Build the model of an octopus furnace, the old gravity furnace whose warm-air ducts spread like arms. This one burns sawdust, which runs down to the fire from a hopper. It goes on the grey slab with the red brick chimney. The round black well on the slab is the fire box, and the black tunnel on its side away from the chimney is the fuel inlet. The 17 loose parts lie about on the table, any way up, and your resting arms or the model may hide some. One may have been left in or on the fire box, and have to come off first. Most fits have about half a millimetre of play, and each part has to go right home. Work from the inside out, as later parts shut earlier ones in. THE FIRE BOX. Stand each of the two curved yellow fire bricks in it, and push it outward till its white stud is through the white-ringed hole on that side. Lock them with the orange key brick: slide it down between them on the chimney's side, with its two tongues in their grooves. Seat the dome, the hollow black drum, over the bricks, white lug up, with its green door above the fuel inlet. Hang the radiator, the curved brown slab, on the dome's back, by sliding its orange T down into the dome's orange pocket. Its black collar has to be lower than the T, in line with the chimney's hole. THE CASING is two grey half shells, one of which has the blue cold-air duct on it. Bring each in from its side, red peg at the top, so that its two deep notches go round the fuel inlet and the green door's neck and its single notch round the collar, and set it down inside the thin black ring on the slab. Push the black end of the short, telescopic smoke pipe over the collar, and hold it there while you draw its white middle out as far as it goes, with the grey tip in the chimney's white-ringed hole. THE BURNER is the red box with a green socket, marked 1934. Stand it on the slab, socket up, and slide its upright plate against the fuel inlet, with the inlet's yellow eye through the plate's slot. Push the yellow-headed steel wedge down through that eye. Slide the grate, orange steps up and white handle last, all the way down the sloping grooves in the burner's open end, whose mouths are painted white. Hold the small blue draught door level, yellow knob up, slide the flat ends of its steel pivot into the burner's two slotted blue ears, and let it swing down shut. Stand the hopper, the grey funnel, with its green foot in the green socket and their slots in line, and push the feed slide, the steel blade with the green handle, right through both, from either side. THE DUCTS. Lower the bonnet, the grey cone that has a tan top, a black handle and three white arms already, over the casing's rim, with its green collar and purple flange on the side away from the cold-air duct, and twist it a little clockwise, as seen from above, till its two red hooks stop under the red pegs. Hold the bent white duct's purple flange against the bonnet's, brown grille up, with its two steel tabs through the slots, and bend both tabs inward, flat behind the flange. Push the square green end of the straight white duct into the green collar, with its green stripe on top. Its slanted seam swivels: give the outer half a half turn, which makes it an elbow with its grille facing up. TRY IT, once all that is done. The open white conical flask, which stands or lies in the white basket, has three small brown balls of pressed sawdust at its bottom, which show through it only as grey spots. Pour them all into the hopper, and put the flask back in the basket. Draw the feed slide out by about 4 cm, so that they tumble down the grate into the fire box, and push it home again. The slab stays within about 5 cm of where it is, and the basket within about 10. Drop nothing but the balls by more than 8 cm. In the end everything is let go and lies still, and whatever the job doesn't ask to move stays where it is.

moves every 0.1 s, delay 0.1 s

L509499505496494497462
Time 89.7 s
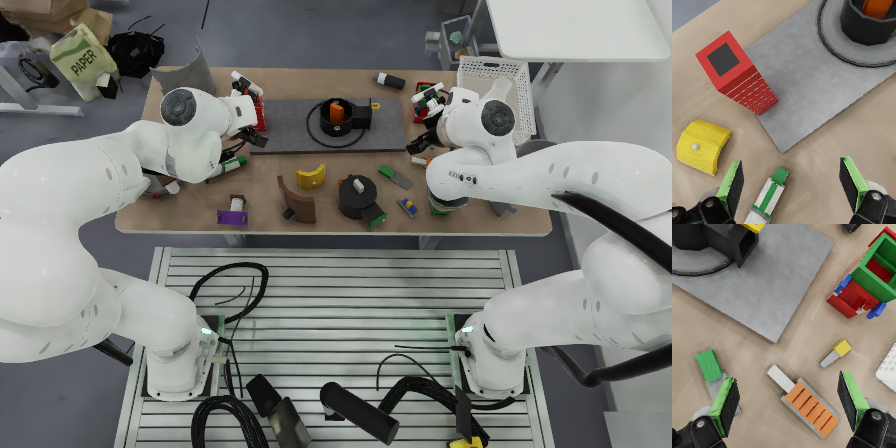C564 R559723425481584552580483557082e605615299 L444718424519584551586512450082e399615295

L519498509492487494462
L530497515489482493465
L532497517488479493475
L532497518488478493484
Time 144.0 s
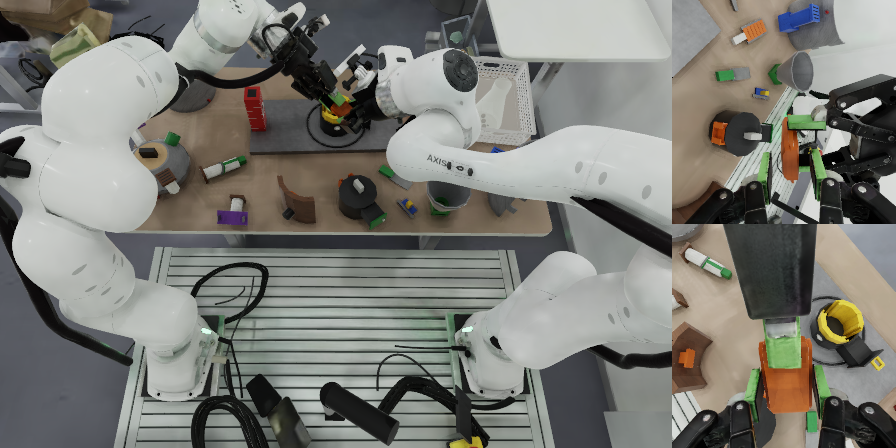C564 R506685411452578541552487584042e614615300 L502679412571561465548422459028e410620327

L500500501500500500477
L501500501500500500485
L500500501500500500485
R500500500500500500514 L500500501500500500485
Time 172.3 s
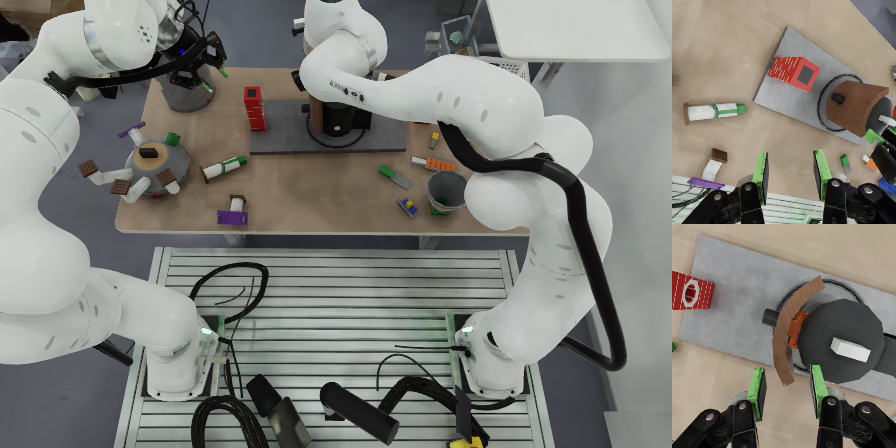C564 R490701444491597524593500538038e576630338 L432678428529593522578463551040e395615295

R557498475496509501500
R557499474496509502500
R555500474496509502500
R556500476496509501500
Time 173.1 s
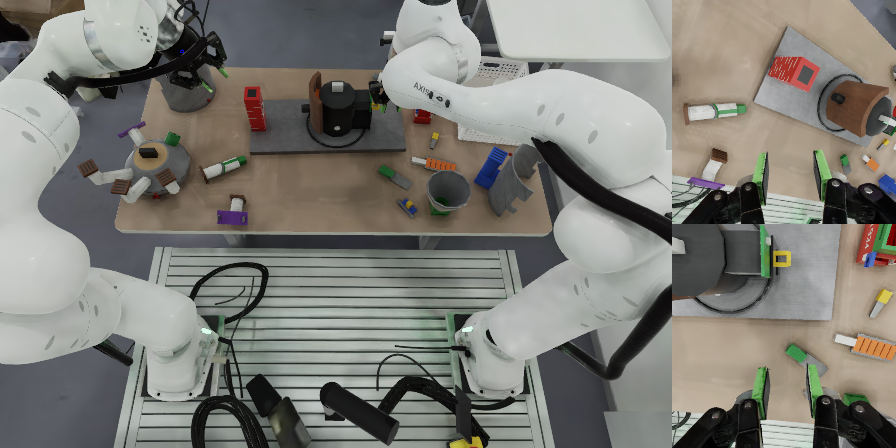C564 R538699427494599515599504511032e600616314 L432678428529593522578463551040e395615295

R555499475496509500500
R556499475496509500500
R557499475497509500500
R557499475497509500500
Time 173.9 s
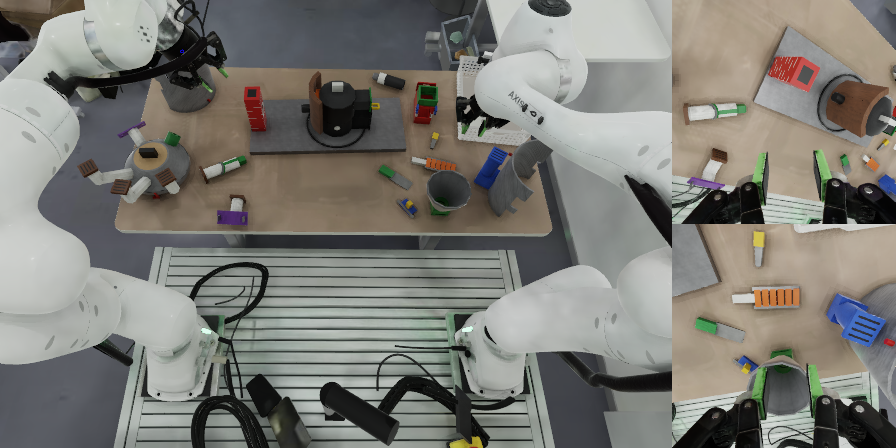C564 R586697408497600505598503482032e615617289 L432678428529593522578463551040e395615295

R556501475496509499500
R556503476496509499500
R536513485498505499500
R516521492
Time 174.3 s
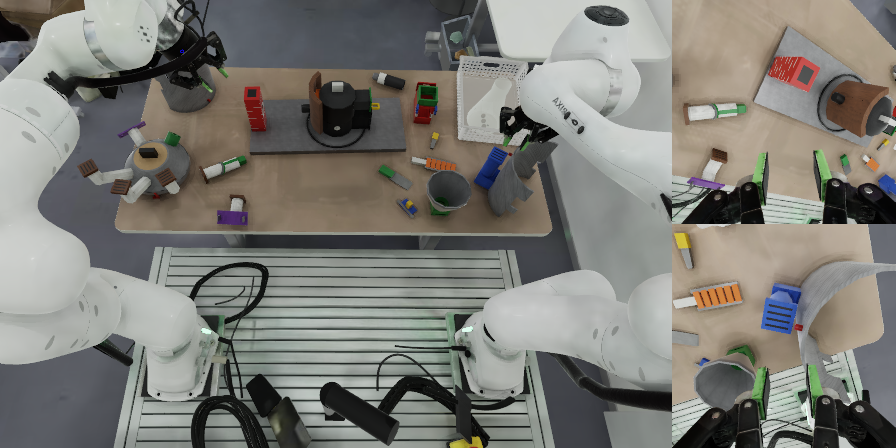C564 R609698399500600501595501469032e617619281 L432678428529593522578463551040e395615295

R501517499
R501506500
R501497501
hold
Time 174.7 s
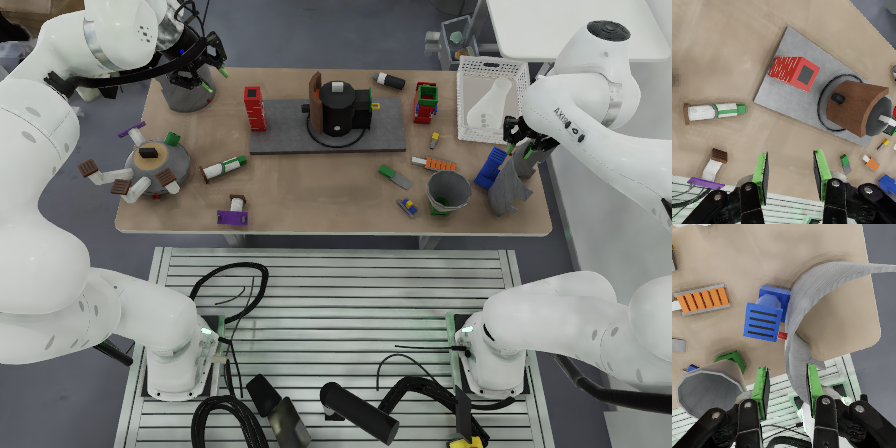C564 R611703399500600501595501469032e618619279 L432678428529593522578463551040e395615295

hold
hold
R499508499499501500500
R499517499
R500522500
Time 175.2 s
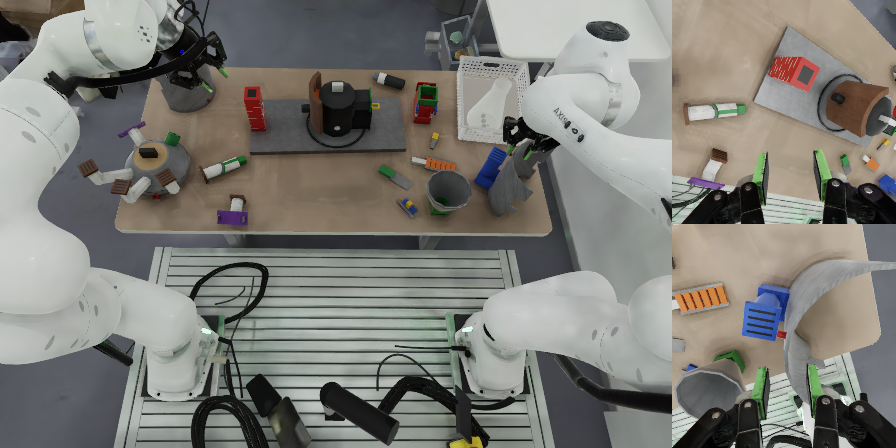C564 R611705398500600500595500469032e618619280 L432678428529593522578463551040e395615295

R500521501
R500516501
R500513501
R501508501
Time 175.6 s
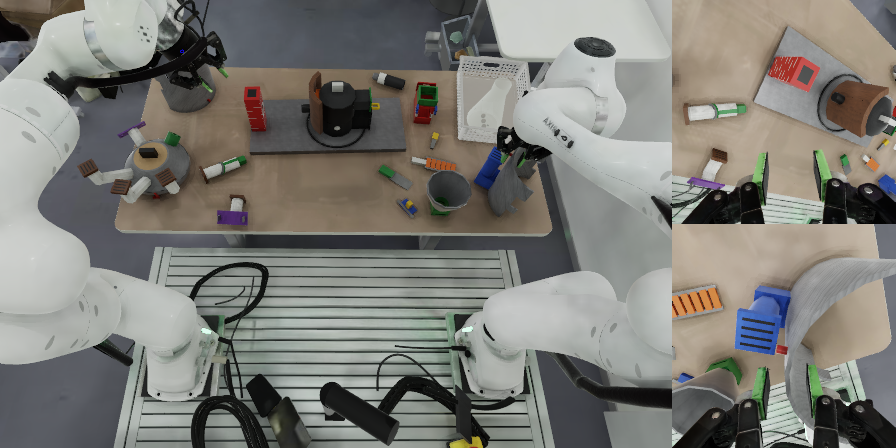C564 R611713398500600500595500468032e617618281 L432678428529593522578463551040e395615295

R501504501
R501501501500500500468
R501501501499500500468
R501501501499500500472
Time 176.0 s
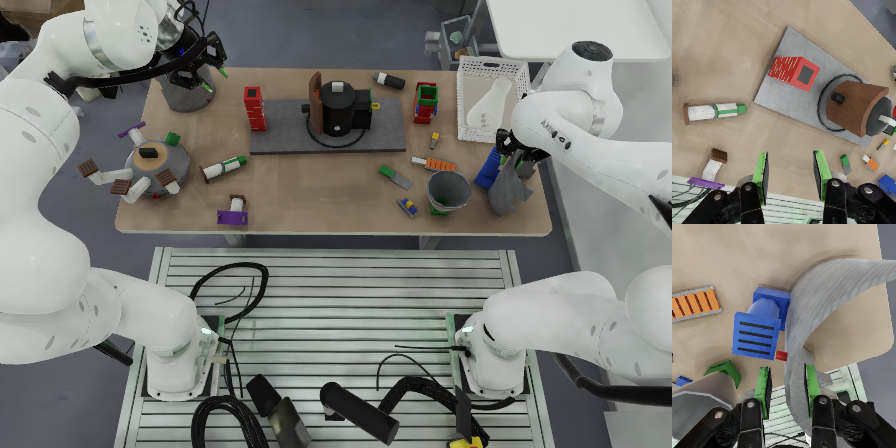C564 R611714398500600500595500468024e617618282 L432678428529593522578463551040e395615295

R500500501500500500482
R500499500500500500492
hold
hold
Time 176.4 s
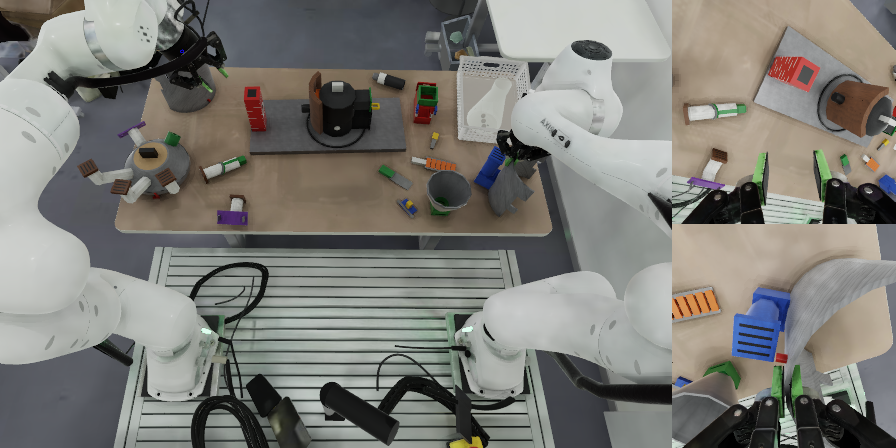C564 R611714398500600499595500468005e617618283 L432678428529593522578463551040e395615295

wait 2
R500494500
R500487500
R498477495500497500496
R496473490500494500496
R493467480500490500496
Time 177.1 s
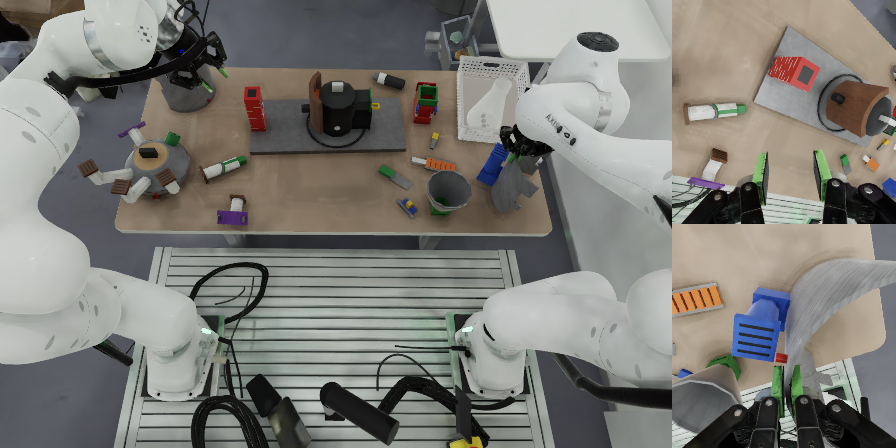C564 R611708397500600499596500471005e618619280 L432678428529593522578463551040e395615295

R493463474500486500496
R491455467500482500496
R489451464500480500496
R478454469500477500496
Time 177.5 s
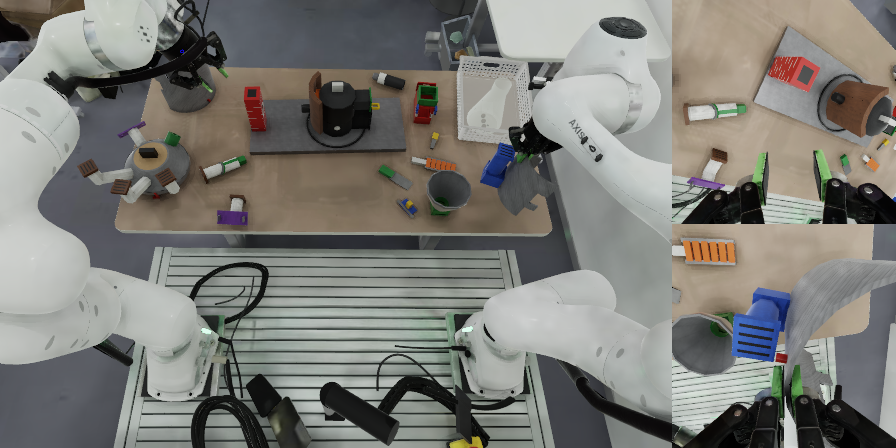C564 R608691386500600500600500494005e621624268 L432678428529593522578463551040e395615295

R468459476500474500496
R451474493499474500496
R442485505499476499496
R436496516499477499496
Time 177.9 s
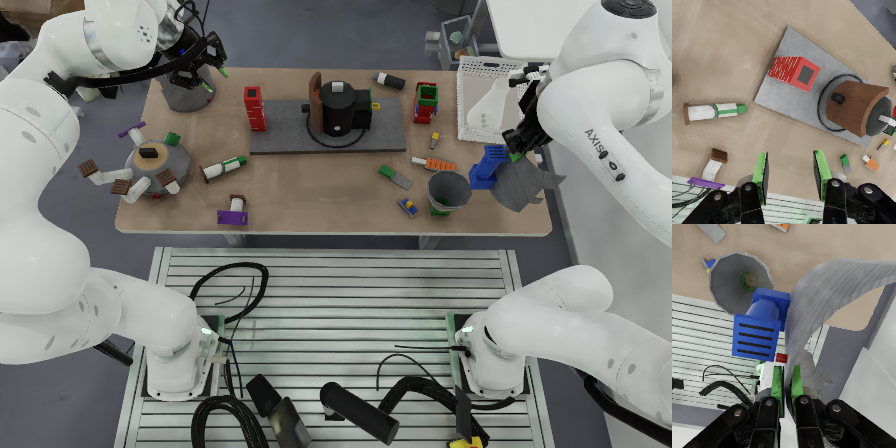C564 R592677378500600500595500532005e626626266 L432678428529593522578463551040e395615295

R437499520500478500496
R439499520500479501496
R438500519500479500496
R437499520500479500496
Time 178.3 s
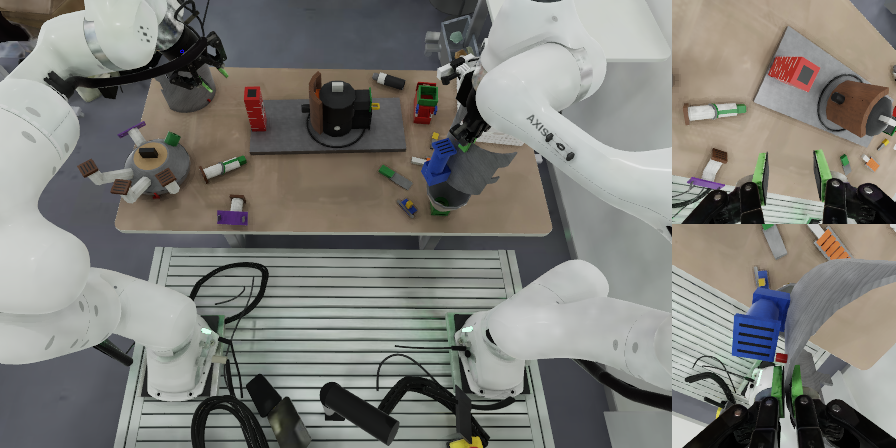C564 R566676384500600500579500561005e622620280 L432678428529593522578463551040e395615295

R437499520500479500496
R438499520500479500496
R437499520500479500496
R436499520499479500496
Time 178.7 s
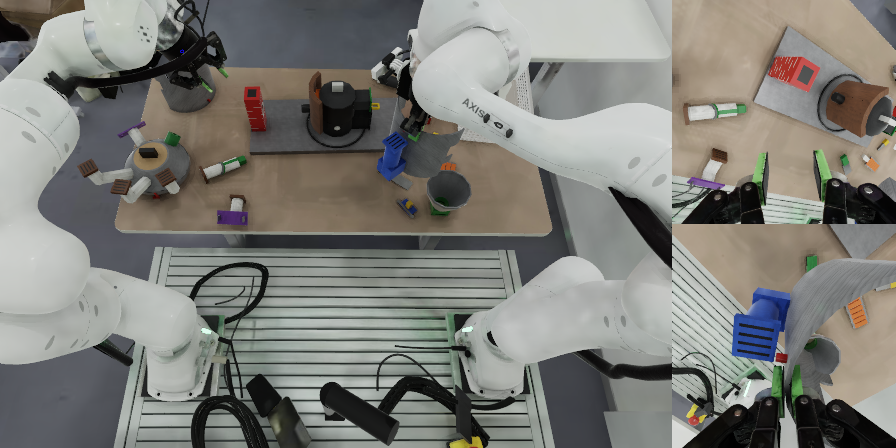C564 R539677391501600500556499583005e611616296 L432678428529593522578463551040e395615295

R438499520499479500496
R441503524500477500496
R443508527500475500496
R461521536500475500496
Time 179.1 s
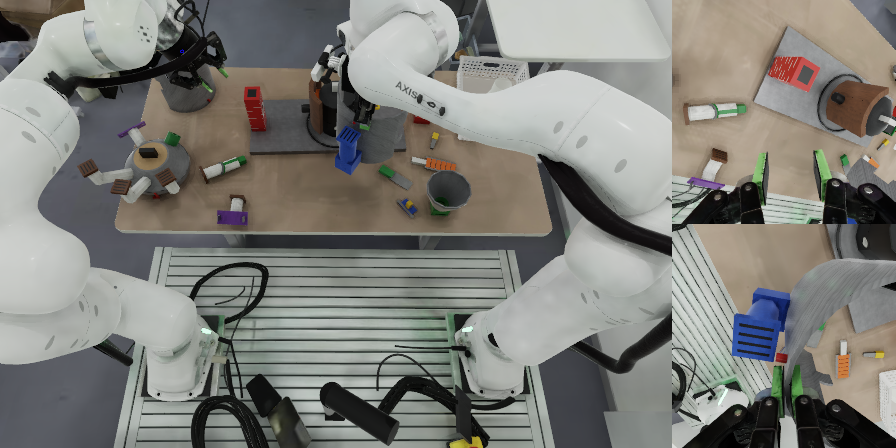C564 R513678399500600500524500597005e596616312 L432678428529593522578463551040e395615295

R477532541500475499496
R498537541500479500496
R505535537500482500496
R508532531500485500496
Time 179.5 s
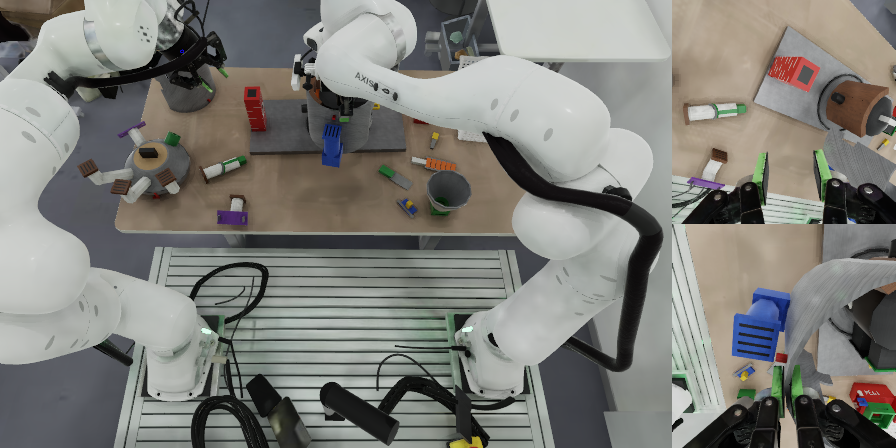C564 R505691414501600500490500600005e585621325 L432678428529593522578463551040e395615295

R506531528500487500496
R504529523500490500496
R504527520500493501496
R501520513500496501496
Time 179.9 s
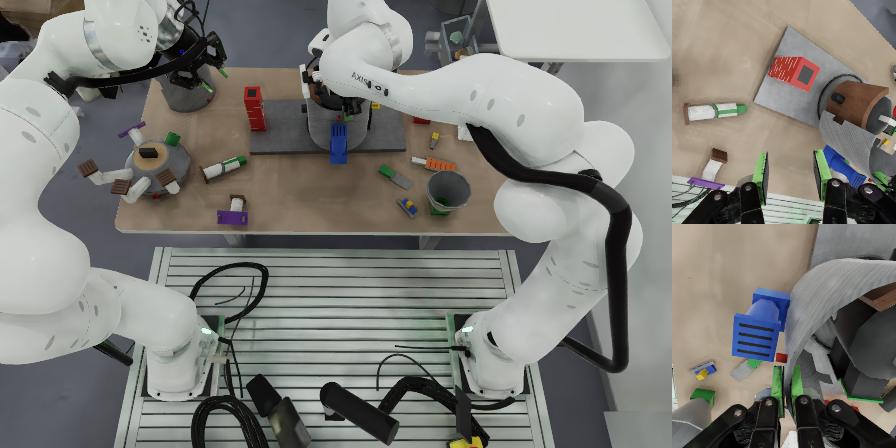C564 R508703425501600500473501596005e582624331 L432678428529593522578463551040e395615295

R499515507
R498506502
R499502501
hold
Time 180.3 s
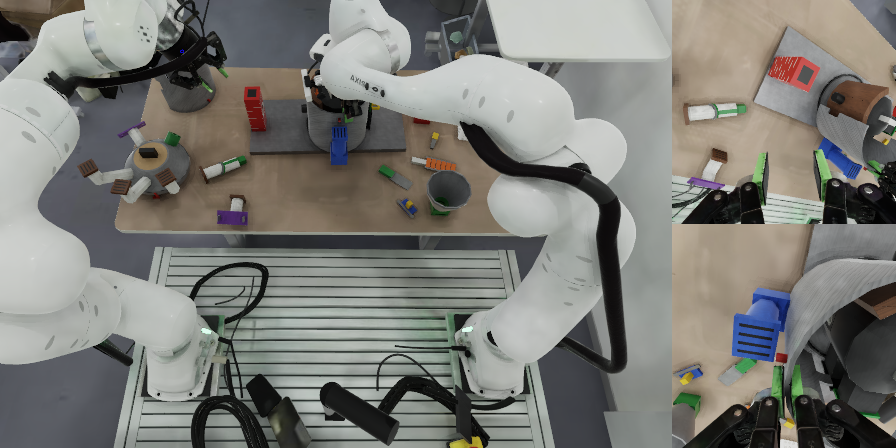C564 R508708427501600500471501596005e581626334 L432678428529593522578463551040e395615295

hold
R499502503
R499503505
R500503505
R500501503
R500499504
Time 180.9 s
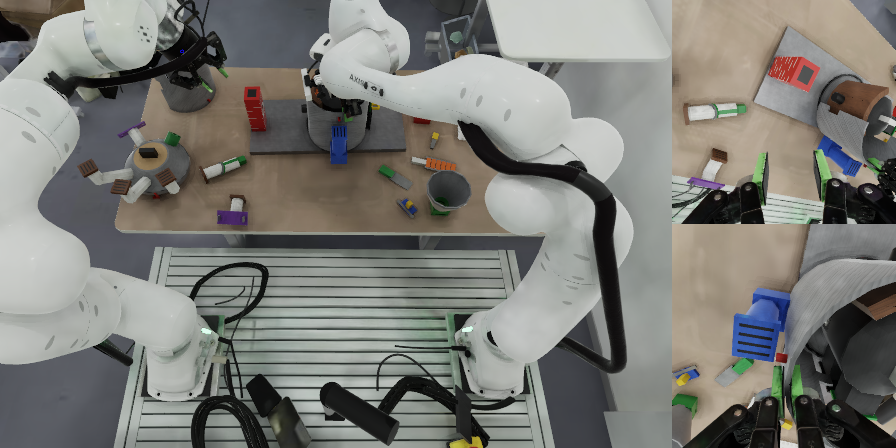C564 R508709429501600500471500596005e580626335 L432678428529593522578463551040e395615295

R499500506
R500501508
R500501508
R500499507
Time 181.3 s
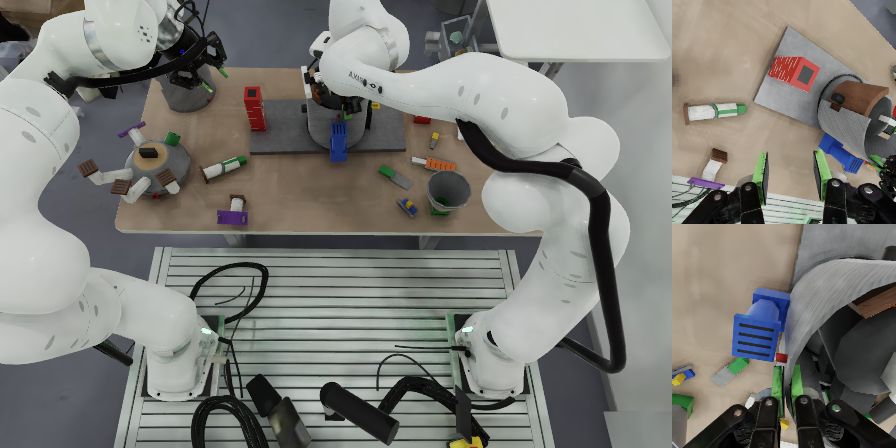C564 R508709431500600500471500596005e579627336 L432678428529593522578463551040e395615295

R500499507
R500500507
R500501507
R500501504
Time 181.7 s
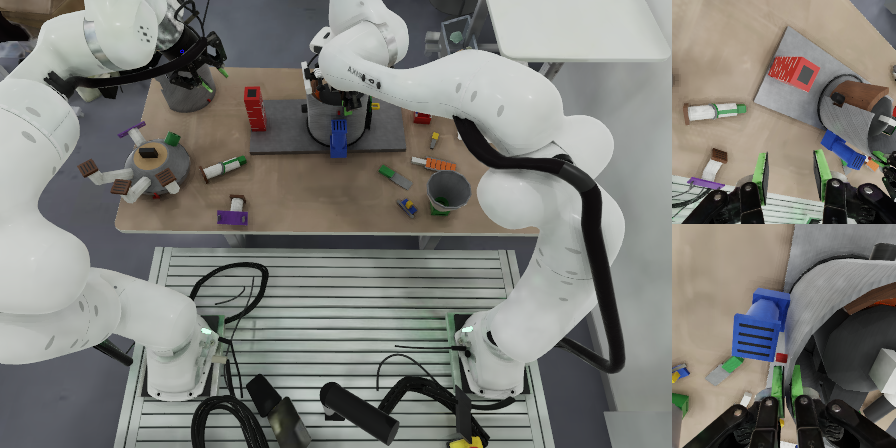C564 R508709434500600500471500596005e579629338 L432678428529593522578463551040e395615295

R499500502
R500500501
hold
R500504500
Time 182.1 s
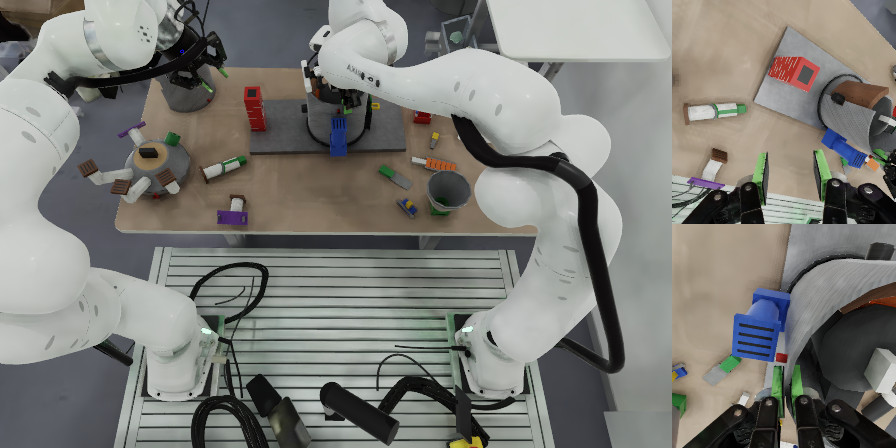C564 R508709435500600500471500596005e578629339 L432678428529593522578463551040e395615295

R500507500
R500509500
R500507500
R500503500
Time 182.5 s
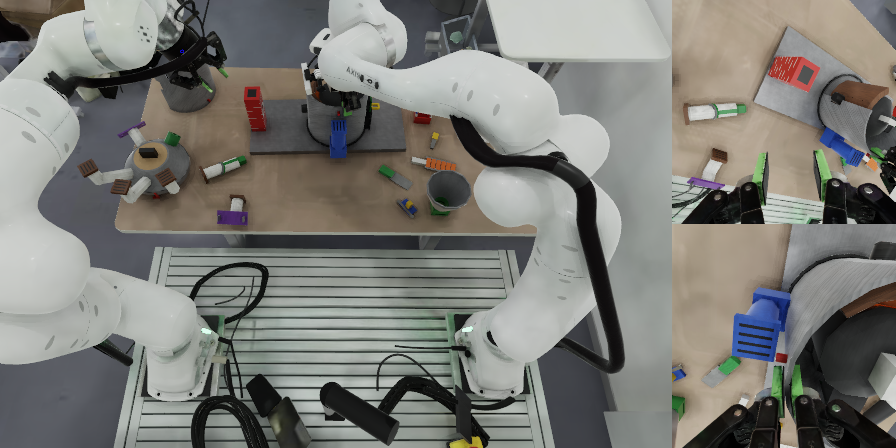C564 R508711435501600500471501596005e578629339 L432678428529593522578463551040e395615295

R500503500
R500503500
R500503500
R500503500
R500500500
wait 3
R500500500500500500524
R500500500500500500524
R500500500500500500521
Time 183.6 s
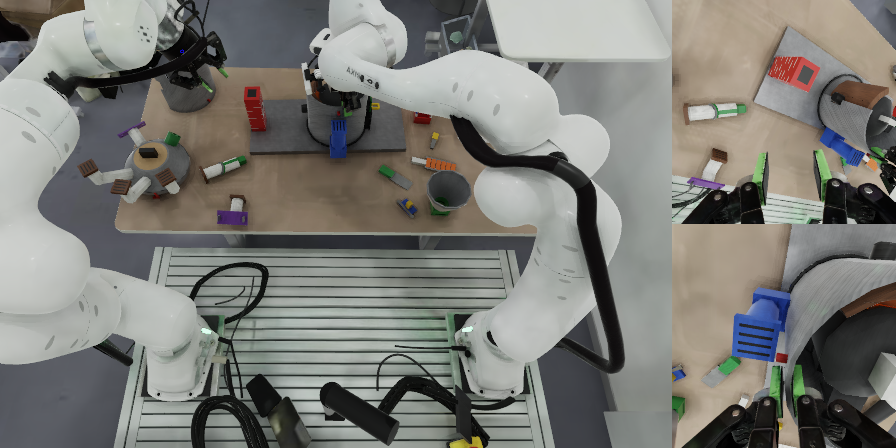C564 R508711435500600500471500596012e578629339 L432678428529593522578463551040e395615295

R500500500500500500512
R500489500 L492506516502505504492
R500479500 L485512532504510508493
R503466499500502500500 L478518552505513510495
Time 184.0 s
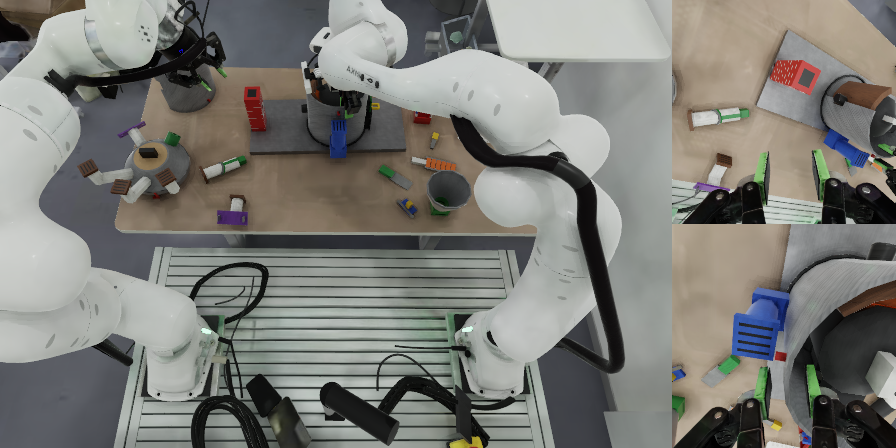C564 R507709435500600500471500596029e578629339 L430679431527594523582465546035e396615298

R506462498500504500500 L476519558505515512500
R520467497501514502500 L474518559505516512500
R532473495502522504500 L475518558504516512500
R540484493503525506500 L475519558504516513500
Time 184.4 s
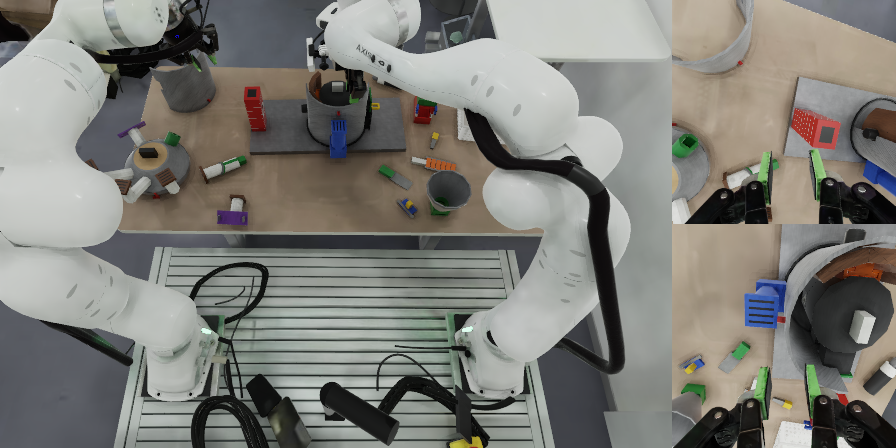C564 R513694435498600501485498599029e582626335 L419687453516596525595478524033e401617318

R538490492503526506500 L474519559504516513500
R536494492502526506500 L476520557503516512500
R536493494502525506500 L475523556502516512500
R537491494502525507500 L485524538501509508500
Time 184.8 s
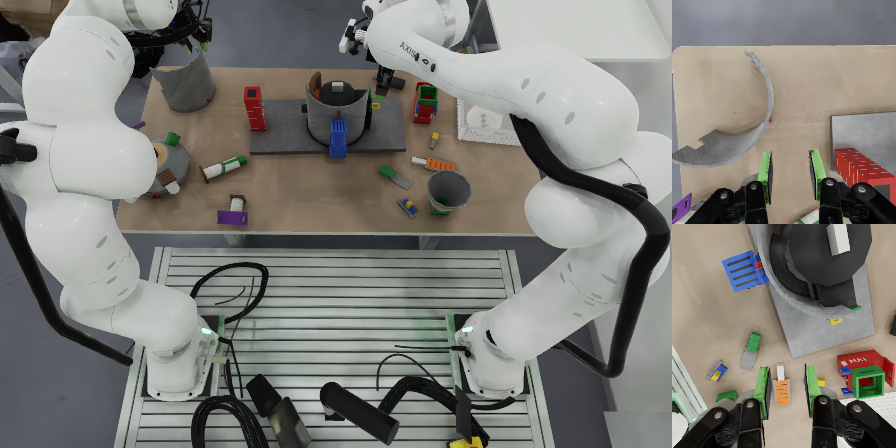C564 R529689433491599507524496597029e593619324 L408696476504596527600496499033e405624338

R536492493501525507500 L496523521500503503500
R536493493500525508500 L500511505
R536492494500525508500 L500502502
R536492493500525508500
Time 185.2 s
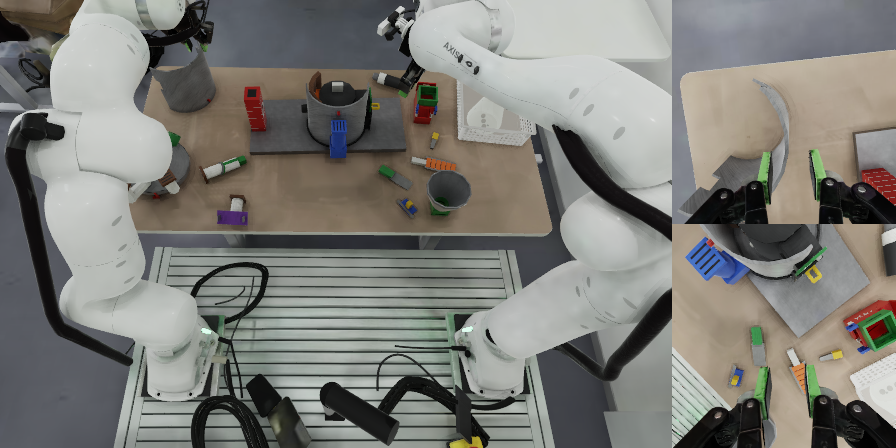C564 R544685431484598512558500581029e602616313 L405703484500596527600501494033e406629347

R536492493499525508500
R536492493499524509500
R537492494499524509500
R536492494498524509500
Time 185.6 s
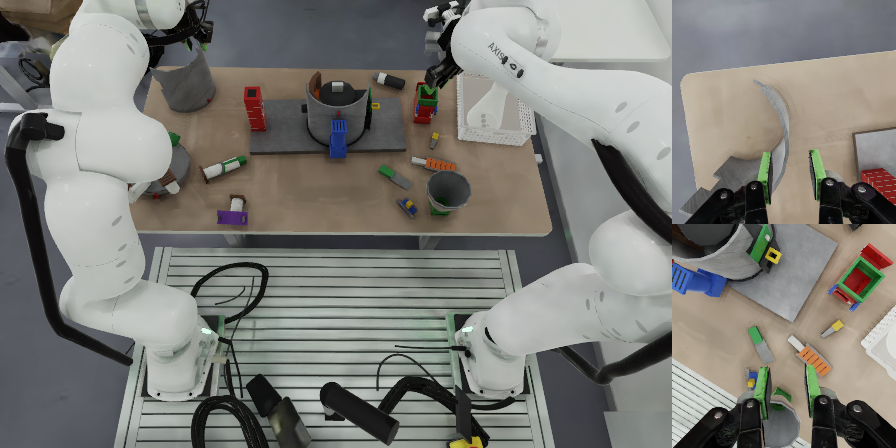C564 R560682429477596518583510554029e609615303 L405703484500596527600501494033e406629347

R535491494497524510500
R528493496498519508500
R521495496498513506500
R507499497499507503500
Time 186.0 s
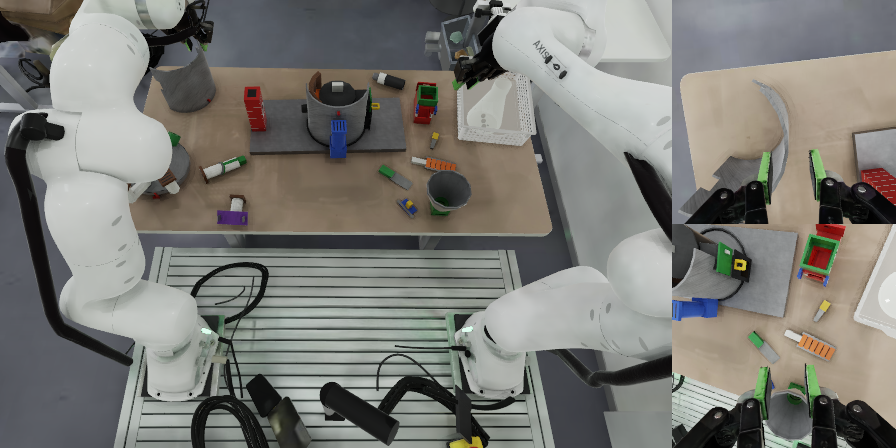C564 R574678428472593522594522526029e613616295 L405703484501596527600501494033e406629347

hold
hold
hold
hold
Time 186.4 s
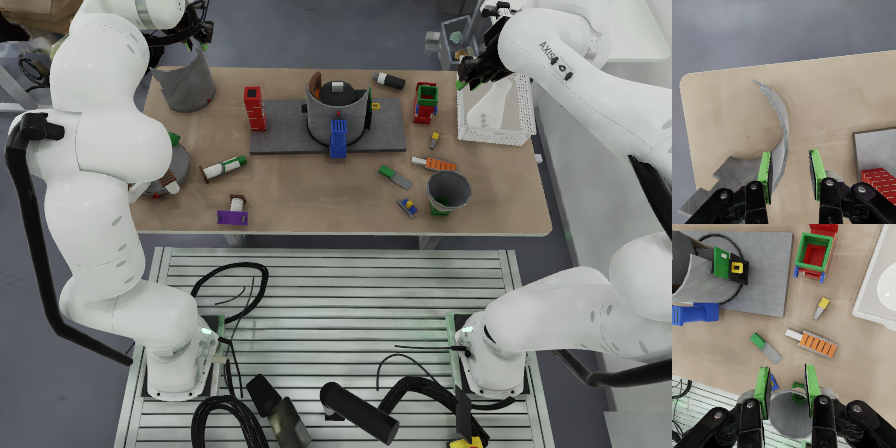C564 R575678427471593523595524522029e614616294 L405703484501596527600501494033e406630348

hold
L499503502
L497505504499499499500
L498510505
L499512505
L501515504
L501517505
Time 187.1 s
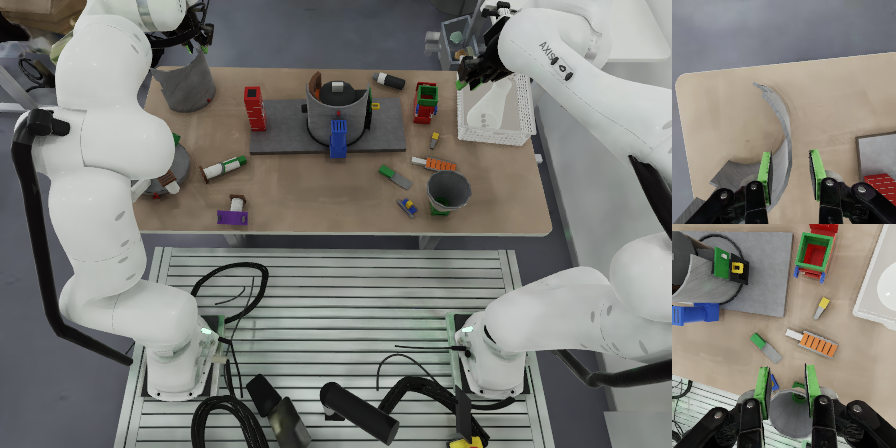C564 R575678427471593523595524522029e614616294 L405708485501597526600500495033e406631350

L500516504
L501512504
L500506502
L500503501
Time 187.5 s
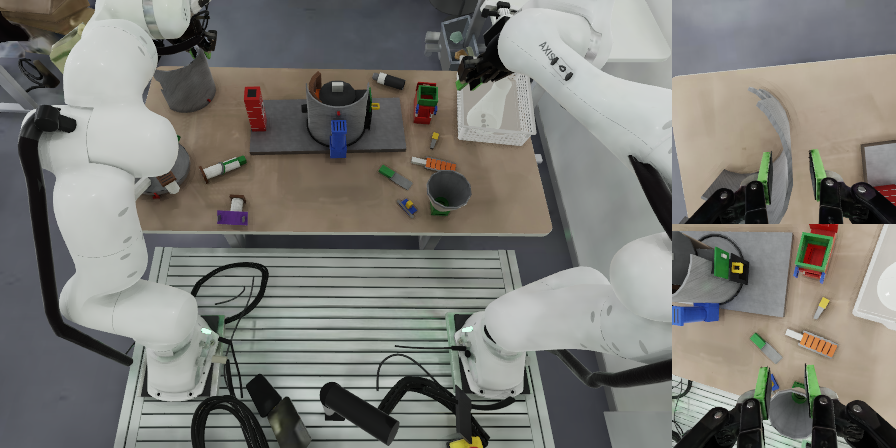C564 R575678427471593523595524522029e614616294 L405713487501597526600500495033e407633352

L500501500500500500468
L500501500500500500468
L500500500500500500470
L500500500500500500481
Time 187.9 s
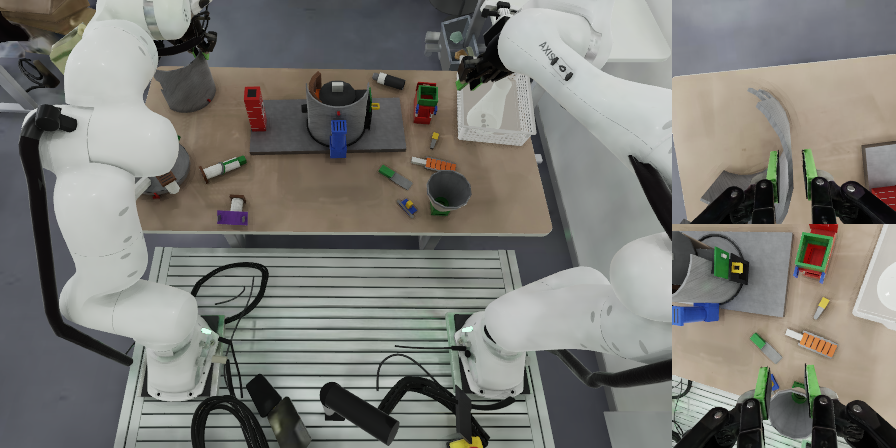C564 R575678427471593523595524522029e614616294 L405714487501597526600500495015e407633352

L500500500500500500490
L500500500500500500495
L500500500500500500495
R492496497502495505495 L500494500500500500495
R484492494504490510495 L500488500
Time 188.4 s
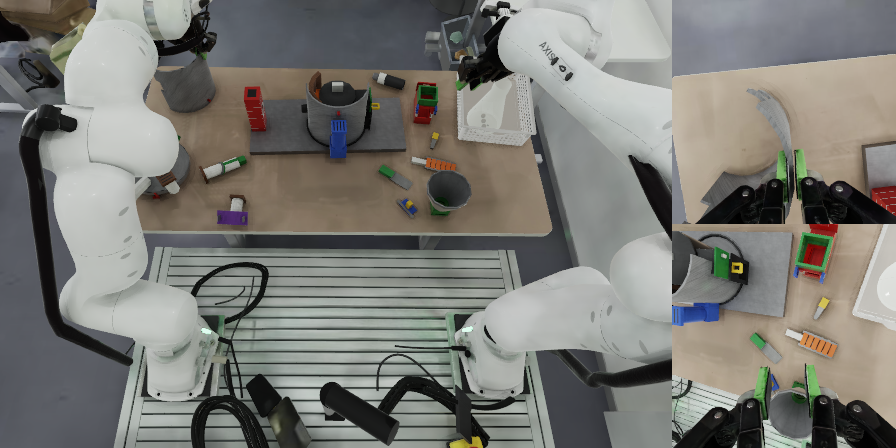C564 R574678427470593523594524523028e614616293 L405714487501597526600500495005e406633352

R477495491506486516500 L502478497500498497495
R475500490508485518500 L504473493500496494495
R473504491509485519500 L509466488499493489495
R473502490510485519500 L514462486498491486495
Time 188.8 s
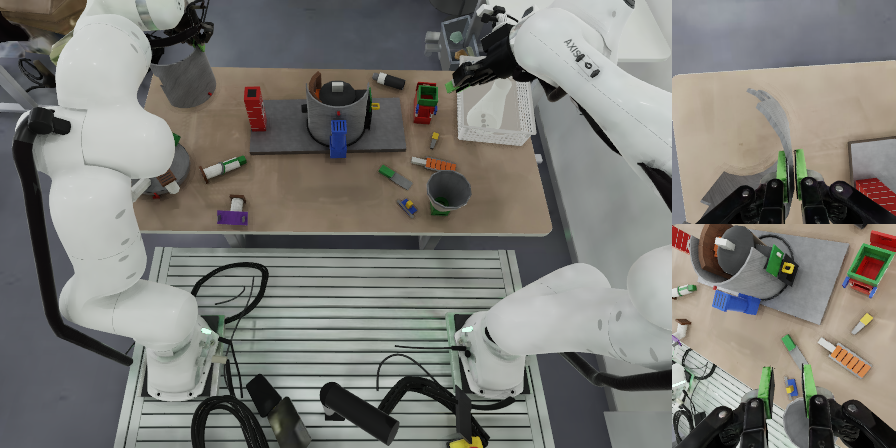C564 R565677423447582522580541544024e619617291 L406705486506596526600494499005e405631350

R474501490511486519500 L518455483497489482495
R474502491511487519500 L520451481497487479495
R474502491512488519500 L521449479495486478495
R474501492512489518500 L520450479494487479495
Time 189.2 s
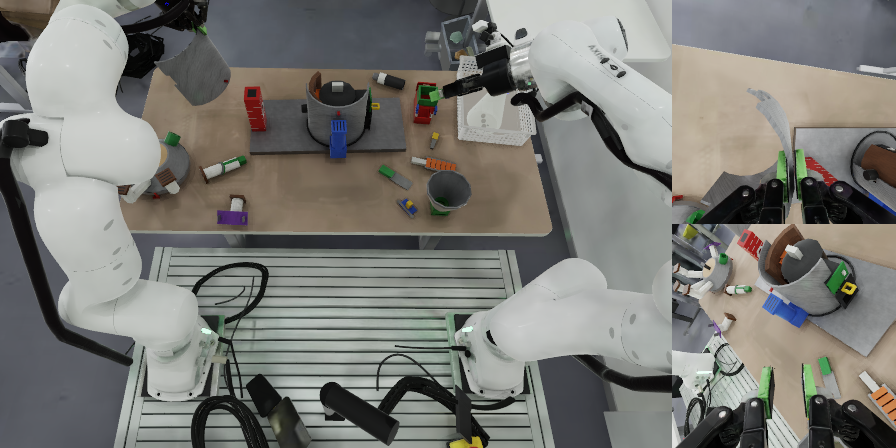C564 R554677418423561519557551565024e627619290 L414686479528592526593467517005e403627343

R476501492513490518500 L522452479492488479495
R477500491513491518500 L522453479492488479495
R478500493513492518500 L525460475491488479495
R477500492513493517500 L528466473490488479495
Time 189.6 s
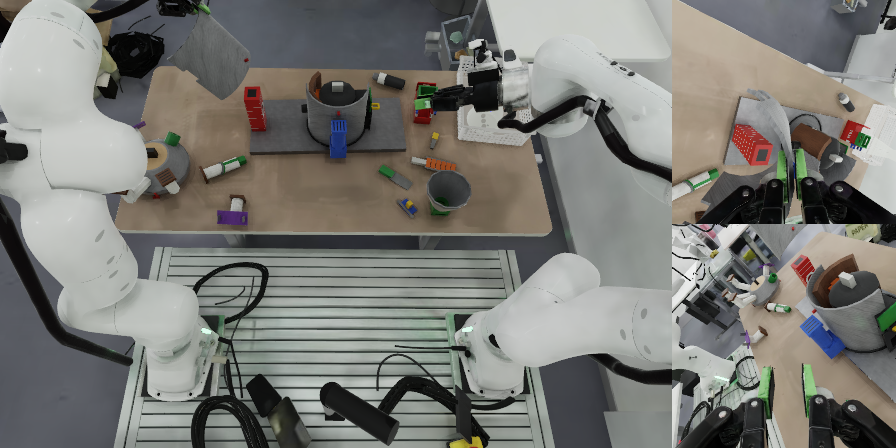C564 R544678414408536515533550580024e633620294 L423666471551582525573443538005e400623336

R476500494513494517500 L533478468488490479495
R474501495513495517500 L535484465487490479495
R476501499508497511500 L539492461486491479495
R478501503504499505500 L541497459486491479495
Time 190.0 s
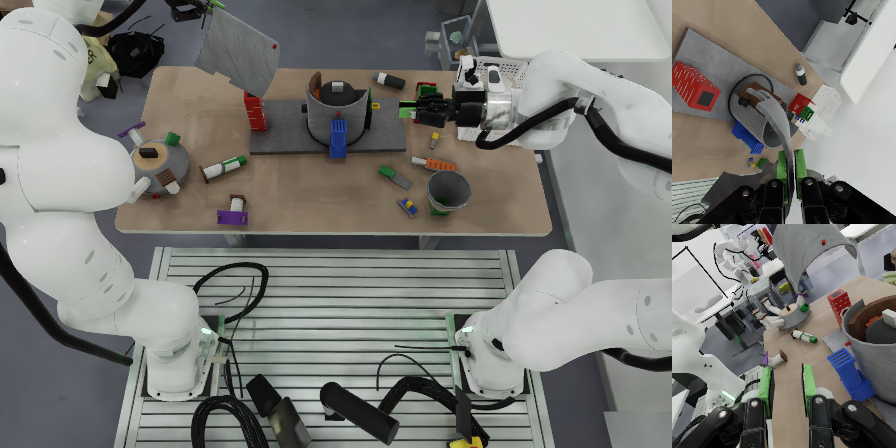C564 R534679410401511510514542590024e636621301 L438656458571567521546433558005e399619326

R488498503 L543500458485492479495
R497498503 L542501459485493480495
R503498502 L541503460484494480495
R501497502 L539506461483495480495
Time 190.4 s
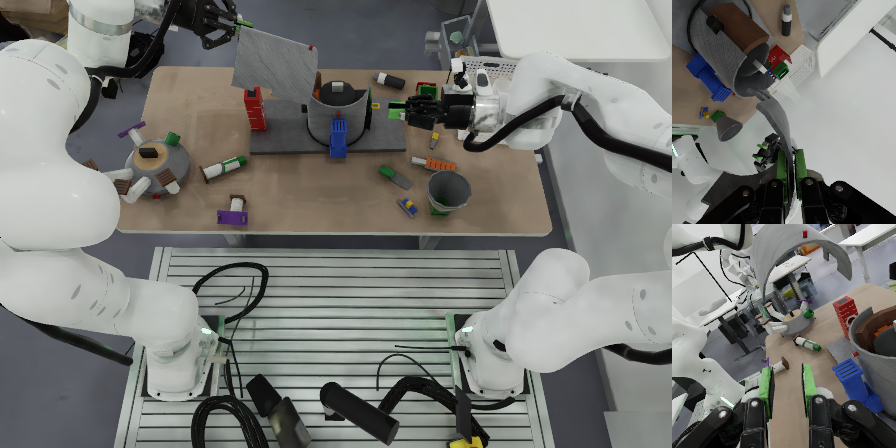C564 R530679410401509510513540591024e633620304 L456656442587547516519438576005e399616313

R500498501 L537514462483497481495
L536518464482497481495
L534526467481499481495
L532531468481500481495
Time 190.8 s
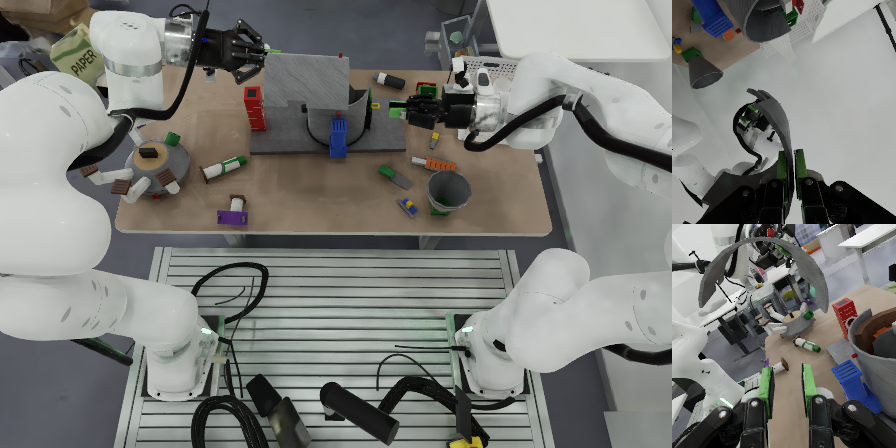C564 R530679410401509510512540591024e633620304 L472662427596524511500457590005e399615306

L529536470482502482495
L529537472482502482495
L524530478485503486495
L517522484489502489495
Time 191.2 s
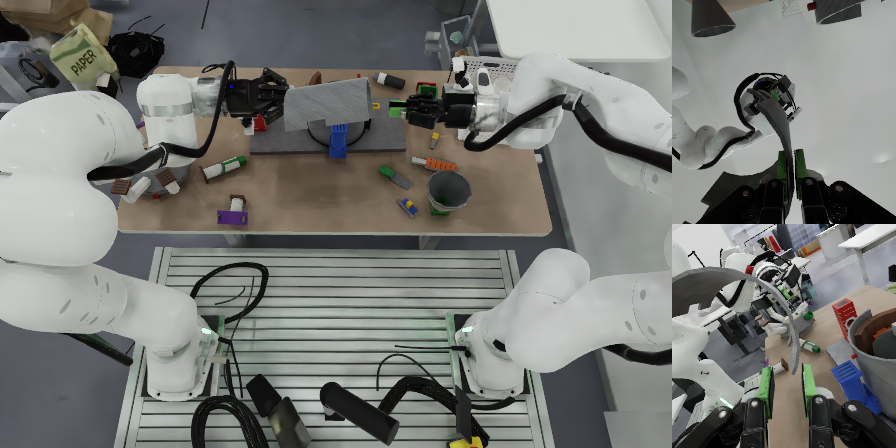C564 R530679411401508510513540591024e633620304 L485677415600500505495483598005e400615310

L507506493495501495495
L502501497
L500497500
hold
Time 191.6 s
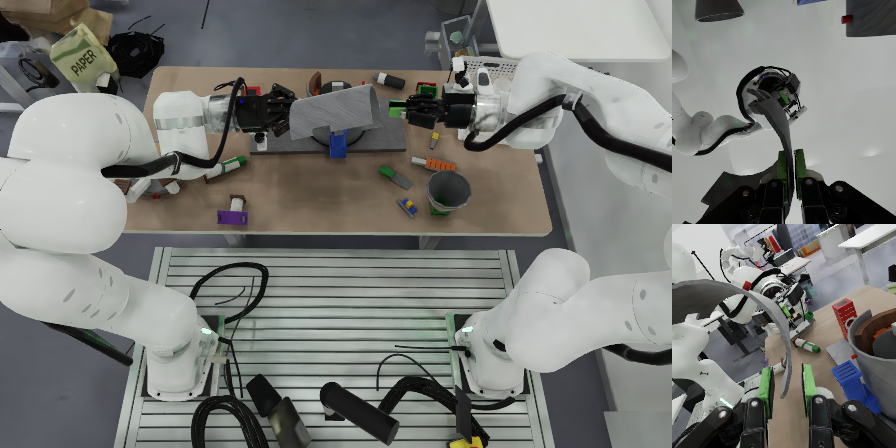C564 R530679411401508510513540591024e633620304 L488680412600494504495490599005e402616315

L500501498
hold
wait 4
R492501501
R484503501500500501500
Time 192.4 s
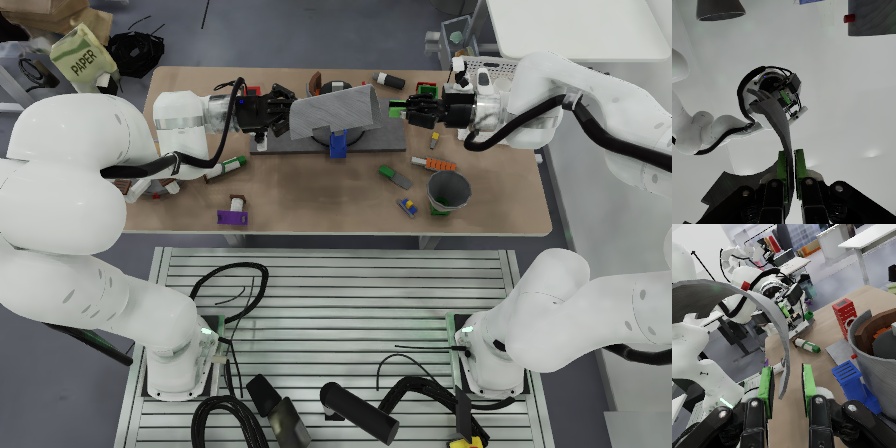C564 R530679411401508510513540591024e633620305 L488680412600494504496490599005e402616314

R478504502
R479503503
R485500504
R488500503
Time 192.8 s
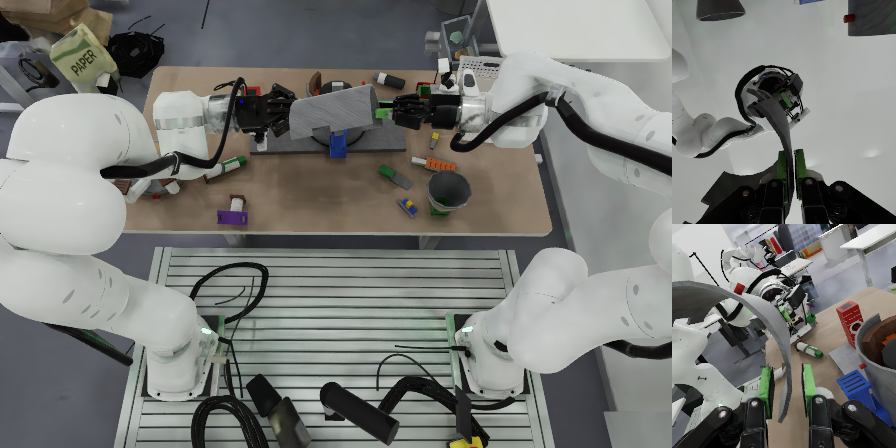C564 R522680411401507510512540591024e628618308 L488680412600494504496490599005e402616314

R493501502
R496501501
R498501500500500500476
R499500500500500500476
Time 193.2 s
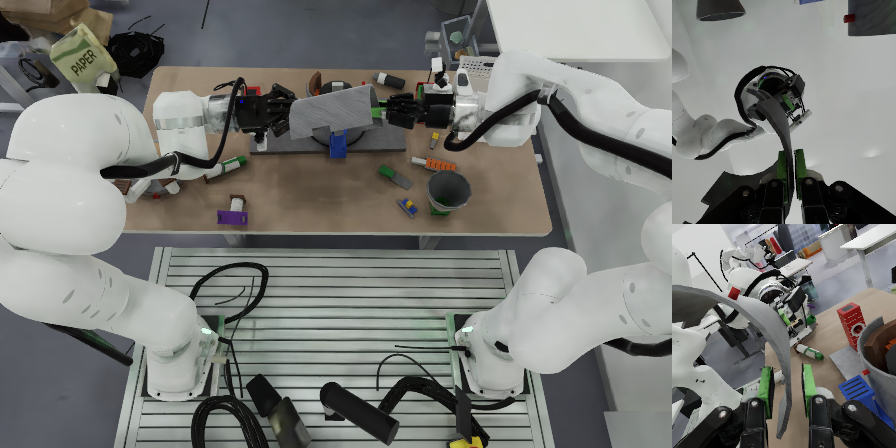C564 R519680411401507510512540591022e626618309 L488680412600494504496490599005e402616314

R499500500500500500480
R500500500500500500490
R500500500500500500495
hold
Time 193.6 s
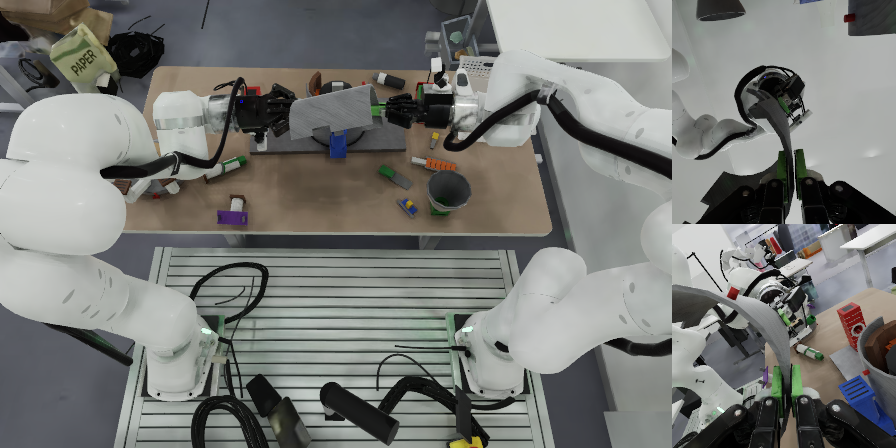C564 R519680411401507510512540591005e626618309 L488680412600494504496490599005e402616314

L500500500500500500514
L500500500500500500513
L500500500500500500512
L499501500
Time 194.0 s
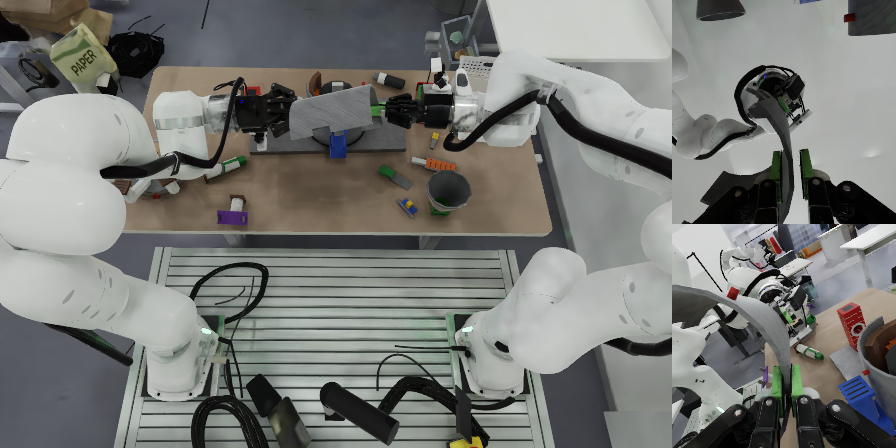C564 R519680411401508510512540591005e626618309 L488680412600494504496490599017e402616314

L491501500
L483501500
R505487499499501496496 L473501501502500502500
R510475499498502493496 L470501501505499505500
